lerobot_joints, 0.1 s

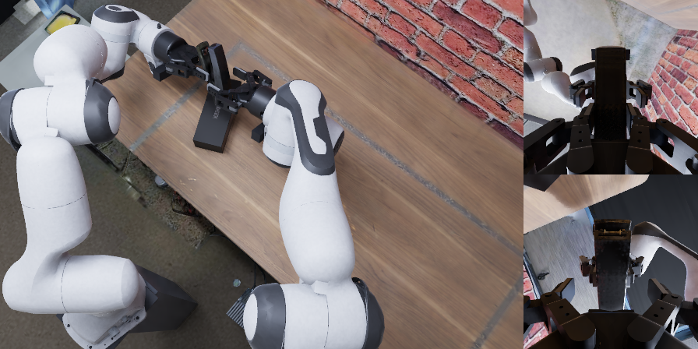R joints 17 40 26 -90 89 134 30, 550 352 264, -5 97 -22, -92 3 39, 85. L joints 42 50 -1 -86 -70 56 -111, 548 397 256, 6 -97 22, 92 -3 -39, 35. Camera 184 -79 1325, 22 19 -96, 65 -76 0
{"right_j1.pos": 16.8, "right_j2.pos": 40.2, "right_j3.pos": 25.9, "right_j4.pos": -89.9, "right_j5.pos": 88.8, "right_j6.pos": 134.2, "right_j7.pos": 30.4, "right_grip.pos": 100, "left_j1.pos": 41.8, "left_j2.pos": 49.6, "left_j3.pos": -1.4, "left_j4.pos": -86.1, "left_j5.pos": -70.4, "left_j6.pos": 56.1, "left_j7.pos": -111.4, "left_grip.pos": 41}

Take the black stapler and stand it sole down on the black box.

{"right_j1.pos": 16.8, "right_j2.pos": 40.2, "right_j3.pos": 25.7, "right_j4.pos": -89.8, "right_j5.pos": 88.3, "right_j6.pos": 134.0, "right_j7.pos": 30.8, "right_grip.pos": 100, "left_j1.pos": 41.7, "left_j2.pos": 50.3, "left_j3.pos": -1.5, "left_j4.pos": -85.0, "left_j5.pos": -70.2, "left_j6.pos": 55.9, "left_j7.pos": -111.3, "left_grip.pos": 0}
